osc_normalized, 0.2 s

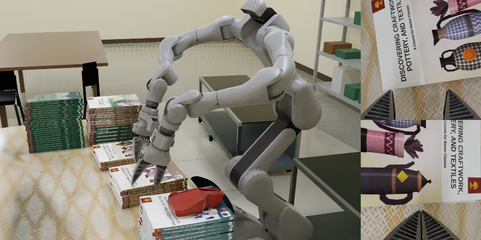R 574 18 86, 33 11 -94, 94 4 34, 0. L 609 269 102, 31 -21 -93, -93 14 -34, 81. Camera 977 1686 893, -32 -88 -34, -94 34 0

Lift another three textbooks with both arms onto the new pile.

[-0.003, 0.013, -0.044, 0.000, 0.000, 0.000, 1.00, 0.004, -0.016, -0.047, 0.000, 0.000, 0.000, -0.35]
